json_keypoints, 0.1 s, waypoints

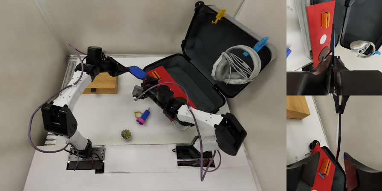R 330 -20 261, 76 64 -9, 37 -32 87, 50. L 387 75 289, 49 -71 -50, 36 -35 86, 4. Camera -180 5 950, 52 -2 -86, -2 -100 2
{"right": {"points": [238.7, -97.0, 271.1, 317.0, -8.6, 230.2, 343.0, -31.2, 291.2]}, "left": {"points": [327.2, 160.9, 349.2, 390.8, 71.2, 299.6, 382.3, 79.6, 279.2]}}

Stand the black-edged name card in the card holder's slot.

{"right": {"points": [251.8, -92.1, 279.5, 330.3, -2.0, 242.1, 355.9, -26.9, 303.9]}, "left": {"points": [326.9, 160.3, 351.2, 390.5, 71.7, 300.1, 383.5, 78.8, 282.8]}}
